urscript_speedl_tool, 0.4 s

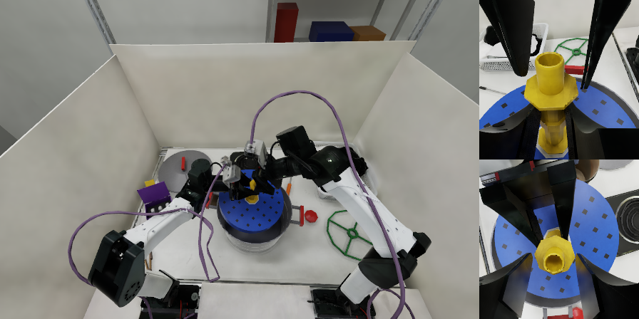R 47 525 357, -74 63 24, 26 -7 96, 50. L 43 574 364, 100 1 -1, -1 12 -99, 24. Camera 873, -2 76 65, 100 2 0

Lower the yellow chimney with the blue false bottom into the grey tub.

speedl(in_tool([0.000, 0.002, -0.002, 0.00, 0.01, 0.00]), a=5) # right
rq_move(231) # right
speedl(in_tool([0.001, 0.002, 0.000, -0.01, 0.00, -0.01]), a=5) # left
rq_move(255) # left
